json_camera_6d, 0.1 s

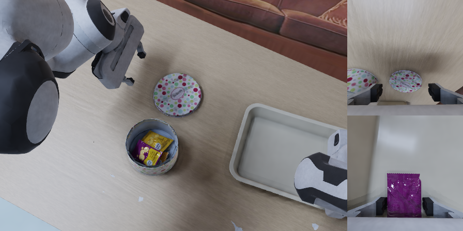R 393 167 870, -1 42 91, 22 -88 41, 58. L -103 -131 922, 49 51 70, 31 -86 41, 78. Camera 873, 0 -43 -90
{"right": {"position": [0.393, 0.167, 0.870], "rotation": [-0.975, -0.207, 0.081, 0.222, -0.884, 0.412], "gripper": 0.058}, "left": {"position": [-0.103, -0.131, 0.922], "rotation": [-0.814, -0.014, 0.580, 0.306, -0.860, 0.408], "gripper": 0.078}}

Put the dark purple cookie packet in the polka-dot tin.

{"right": {"position": [0.391, 0.171, 0.872], "rotation": [-0.973, -0.211, 0.094, 0.231, -0.881, 0.414], "gripper": 0.054}, "left": {"position": [-0.103, -0.131, 0.922], "rotation": [-0.814, -0.014, 0.580, 0.306, -0.860, 0.408], "gripper": 0.077}}
